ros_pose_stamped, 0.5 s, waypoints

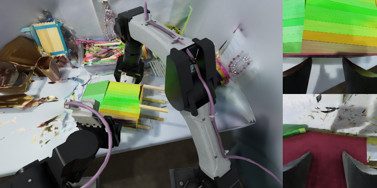R 349 20 60, -22 19 -96, -21 -97 -14, 54. L 191 71 84, 81 -35 -48, -21 -93 31, 54. Camera 60 -1 557, 45 -7 -89, -8 -100 3
right_pose: {position: {x: 0.3486, y: 0.0200, z: 0.0600}, orientation: {x: -0.984, y: 0.099, z: 0.120, w: 0.084}}
right_gripper: {position: 0.0542}
left_pose: {position: {x: 0.1914, y: 0.0710, z: 0.0838}, orientation: {x: 0.859, y: -0.017, z: 0.474, w: 0.192}}
left_gripper: {position: 0.0543}

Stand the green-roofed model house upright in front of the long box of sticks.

right_pose: {position: {x: 0.3353, y: 0.0588, z: 0.1537}, orientation: {x: -0.939, y: 0.070, z: 0.112, w: 0.317}}
right_gripper: {position: 0.0544}
left_pose: {position: {x: 0.2164, y: 0.0888, z: 0.1738}, orientation: {x: 0.834, y: -0.109, z: 0.538, w: 0.048}}
